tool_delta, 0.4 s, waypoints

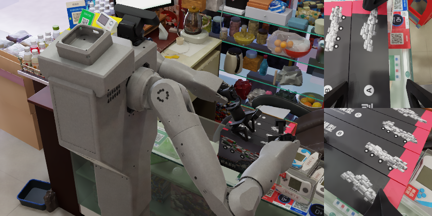R 496 1250 1494, 3 65 76, 100 0 -4, 0. L 389 1243 1552, 50 82 -30, -54 2 -84, 73. Base. Head 0 55. Camera 1466, 0 58 82, 100 0 0

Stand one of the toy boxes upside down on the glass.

R500501500500500500500 L498503502499500499499 B500500500
